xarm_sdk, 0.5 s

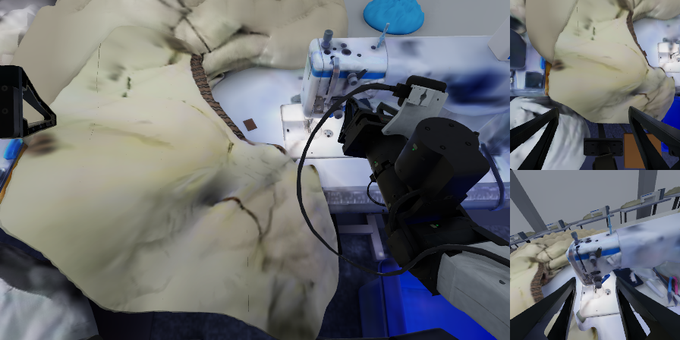R 373 -198 210, 99 2 -15, -2 -97 -25, 56. L 272 278 311, 48 1 -88, 2 -100 0, 98. Camera 62 -7 546, 50 -1 -87, -2 -100 0
right.set_servo_cartesian([372.6, -198.3, 209.5, -120.6, -73.4, -59.4])
right.set_gripper_position(482)
left.set_servo_cartesian([271.8, 277.5, 311.3, -179.8, -28.6, 1.3])
left.set_gripper_position(850)

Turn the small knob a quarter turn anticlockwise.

right.set_servo_cartesian([380.3, -194.2, 202.0, -96.7, -72.3, -83.5])
right.set_gripper_position(480)
